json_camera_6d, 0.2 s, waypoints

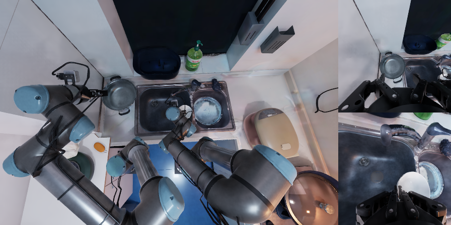R 73 3 970, 18 -1 98, 98 -11 -18, 7. L -360 -102 624, 0 -22 98, 100 1 0, 88. Camera 990, 0 -27 -96
{"right": {"position": [0.073, 0.003, 0.970], "rotation": [-0.108, -0.994, 0.013, 0.977, -0.109, -0.182], "gripper": 0.007}, "left": {"position": [-0.360, -0.102, 0.624], "rotation": [0.007, -0.976, -0.219, 1.000, 0.007, 0.000], "gripper": 0.088}}

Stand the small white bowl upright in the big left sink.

{"right": {"position": [0.038, 0.001, 1.040], "rotation": [-0.102, -0.995, 0.016, 0.979, -0.103, -0.178], "gripper": 0.000}, "left": {"position": [-0.361, -0.102, 0.624], "rotation": [0.007, -0.976, -0.219, 1.000, 0.007, 0.000], "gripper": 0.088}}
